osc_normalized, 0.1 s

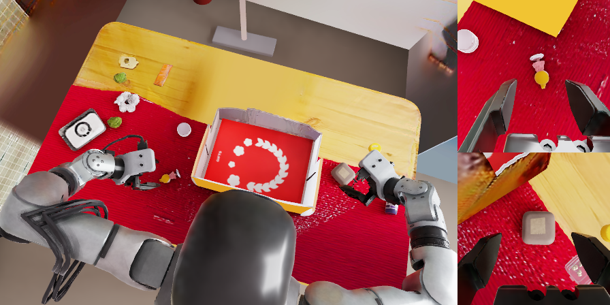R 314 -228 55, 30 50 -81, 84 -54 -2, 81. L 169 250 64, 26 -54 -80, -90 -43 0, 55. Camera 57 20 787, 29 10 -95, 30 -95 -1

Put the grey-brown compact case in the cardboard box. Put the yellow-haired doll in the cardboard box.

[0.000, 0.000, 0.000, 0.000, 0.000, 0.000, -1.00, -0.003, 0.001, -0.001, 0.000, 0.000, 0.000, -0.37]
